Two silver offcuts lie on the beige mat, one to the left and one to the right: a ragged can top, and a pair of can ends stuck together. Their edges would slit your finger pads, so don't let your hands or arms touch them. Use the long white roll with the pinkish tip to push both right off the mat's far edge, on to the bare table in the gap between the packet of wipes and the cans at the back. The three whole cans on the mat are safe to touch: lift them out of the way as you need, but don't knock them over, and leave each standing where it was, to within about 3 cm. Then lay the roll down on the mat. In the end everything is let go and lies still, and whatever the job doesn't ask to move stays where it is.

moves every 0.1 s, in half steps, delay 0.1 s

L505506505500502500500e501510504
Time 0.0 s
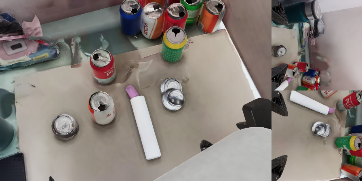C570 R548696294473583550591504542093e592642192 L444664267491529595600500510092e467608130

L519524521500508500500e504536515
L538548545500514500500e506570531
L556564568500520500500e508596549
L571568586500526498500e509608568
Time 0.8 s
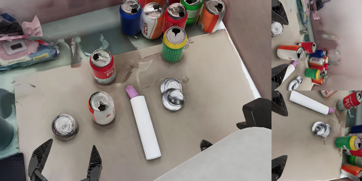C570 R548696294473583550591504542093e592642192 L466684291517531593598500482092e469636148

L542512552502514500500e500538548
L515506522e499516522
L505500507
hold
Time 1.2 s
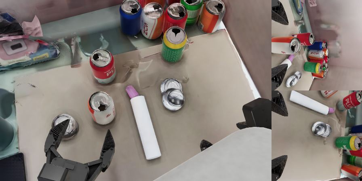C570 R548696294473583550591504542093e592642192 L472686300525530592597501474092e469643158

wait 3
L508522519494500499500e497514522
L522564563484500502500e489544569
L533584601479500505500e481560611
L530560591485502506500e481548600
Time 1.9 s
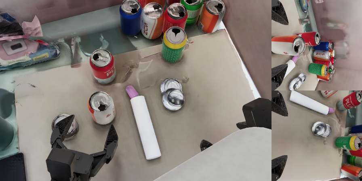C570 R548696294473583550591504542093e592642192 L475696307524539589597499474092e468648165

L518522547496502503500e489520551
L504502513
hold
hold
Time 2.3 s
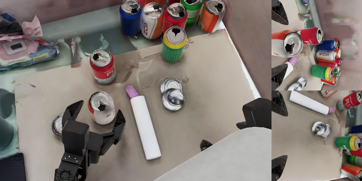C570 R548696294473583550591504542093e592642192 L478701316524543587596500474092e466653176

hold
L498500500500500500460
L500500500500500500460
L500500500500500500460
L498500500500500500460
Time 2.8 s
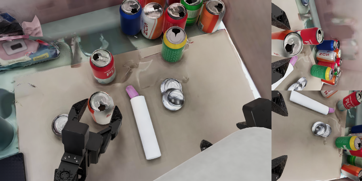C570 R548696294473583550591504542093e592642192 L478701316524543587596500474066e466653175

L500500500500500500460
L500500500500500500460
L500500500500500500460
L500482502500496500490
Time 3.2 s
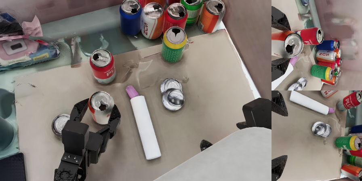C570 R548696294473583550591504542093e592642192 L478701316524543587596500474062e466653175

L501464504502494500490
L507442507504488499490e493496489
L509436505504482499490e495496489
L512456502504490499490
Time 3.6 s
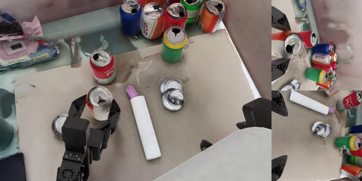C570 R548696294473583550591504542093e592642192 L477693317517542589598501481062e466652175

L512486500
L501504496
hold
hold
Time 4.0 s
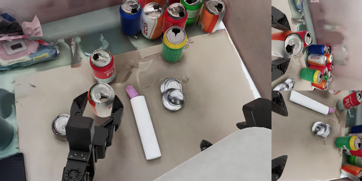C570 R548696294473583550591504542093e592642192 L479689317515541590599500484062e466652175

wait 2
L470488514502498500490e489504509
L397448547508490501490e465514536
L316390581516480502490e439522567
L276340590524476503490e427520583
L299328572526478503490e429512579
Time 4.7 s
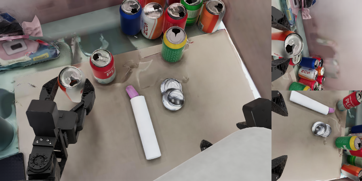C570 R548696294473583550591504542093e592642192 L456676327508535593600499492062e459655182

L363370543520486503490e450504556
L439436518510494501490e479502525
L485484504
hold
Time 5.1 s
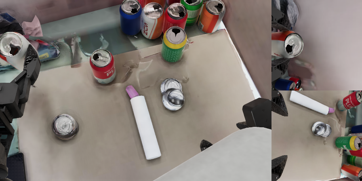C570 R548696294473583550591504542093e592643192 L434656334500525597600500500062e451656191

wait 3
R486502512502498502500e497506508
R450506544507494509500e486522532
R400506584514488516500e472542563
R354500612522482519500e458552591
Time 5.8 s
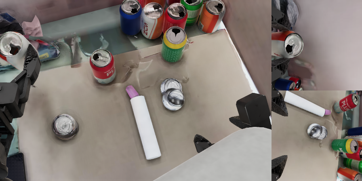C570 R542697300469580552589506545093e590646197 L434656334500525597600500500062e451656191

R320488628526476520500e449552614
R304474624528470518500e443544628
R306458614530468514500e445532630
R327454592527468508500e450518619
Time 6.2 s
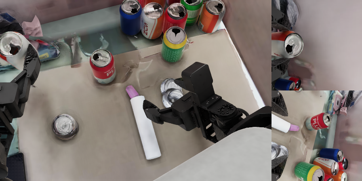C570 R507694325450564558579507561093e581654217 L434656334500525597600500500062e451656191

R364458567524474503500e457506595
R416470541516484502500e474500559
R464490513506494501500e489500525
R492498503
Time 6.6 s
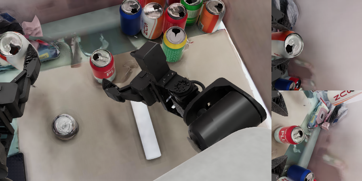C570 R484687336440554558569500572093e574656234 L434656334500525597600500500062e451656191

hold
hold
hold
R489510505498498500500e496500512
R470532516496498497500e489496537
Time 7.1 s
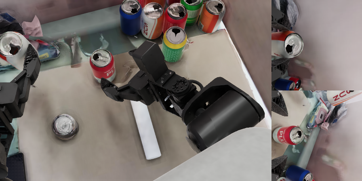C570 R483688337439554558569500572093e573656235 L434656334500525597600500500062e451656191

R453554532493498493500e480492564
R452568542491498491500e473488579
R466560546495500491500e476484574
R481540534497502492500e483488550
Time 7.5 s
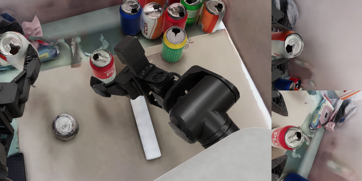C570 R475699343441559555569501573093e570655246 L434656334500525597600500500062e451656191

R494516515e493494523
R497500506
hold
hold
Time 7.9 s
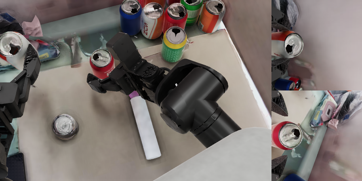C570 R473702346443562555569499572093e568653251 L434656334500525597600500500062e451656191

hold
R500500500500500500460
R500500500500500500460
R500500500500500500460
R500500500500500500460
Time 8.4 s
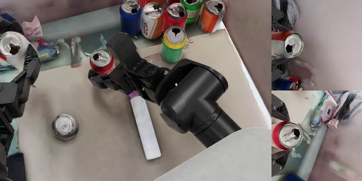C570 R473702346443562555569499572066e568653251 L434656334500525597600500500062e451656191

R500500500500500500460
R500500500500500500460
R500500500500500500460
R505476495
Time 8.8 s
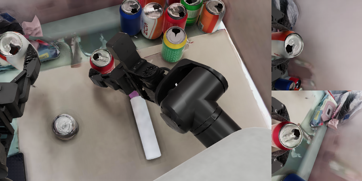C570 R473702346443562555569499572062e568653251 L434656334500525597600500500062e451656191

R511452491502502502490
R517438490503504504490
R526444483503506504490e537502495
R527446479503508504490e541500495
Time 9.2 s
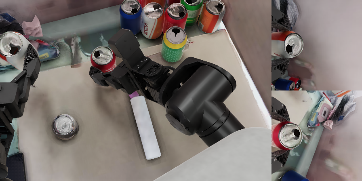C570 R475693343443560556570500571062e570654249 L434656334500525597600500500062e451656191

R529448480504506501490
R525446475504506503490
R529446478505508505490
R529450476503506504490e529502480
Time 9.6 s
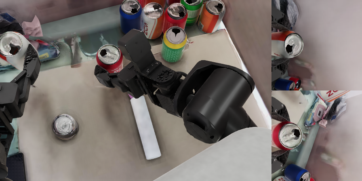C570 R480683339445558560574499567062e575654247 L434656334500525597600500500062e451656191

R532450474503506504490e530500486
R542436473508510503490
R547428462507512505490
R528452473503506504490
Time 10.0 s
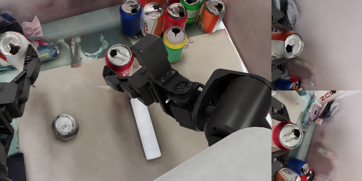C570 R488671333448554566578499563062e579655242 L434656334500525597600500500062e451656191

R511484491e509500495
hold
R503498504
R503500504
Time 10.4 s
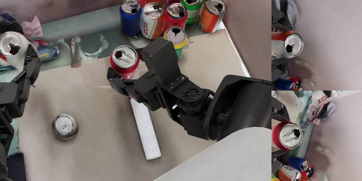C570 R490667330448553566579500562062e580655239 L434656334500525597600500500062e451656191

R501500504
R502500502
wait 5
R522508517500512502490e500502486
R584538555495538507490e498504453
